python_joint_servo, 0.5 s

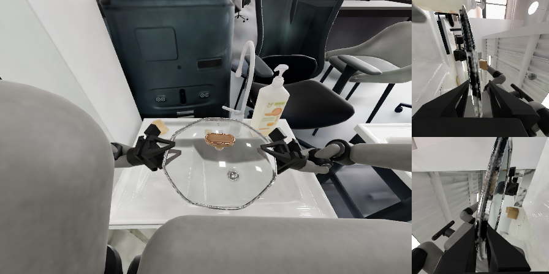R joints -51 64 -81 -94 103 39 -89, 344 -92 163, -4 91 42, 1 42 -91, 12. L joints -49 73 -76 -95 98 41 -89, 347 153 155, 1 -96 28, -7 28 96, 39. Torso joints 560. Base. Camera 65 58 500, 69 2 -72, 2 -100 0
right.servo_j([-0.884, 1.109, -1.418, -1.644, 1.802, 0.689, -1.556])
right.gripper.move(0.012)
left.servo_j([-0.856, 1.277, -1.331, -1.652, 1.712, 0.719, -1.554])
left.gripper.move(0.039)
torso.move(0.560)
base.move(0.000, 0.000, 0.000)

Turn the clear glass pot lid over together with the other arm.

right.servo_j([-0.884, 1.114, -1.418, -1.640, 1.804, 0.685, -1.560])
right.gripper.move(0.000)
left.servo_j([-0.798, 1.481, -1.282, -1.755, 1.723, 0.592, -1.528])
left.gripper.move(0.060)
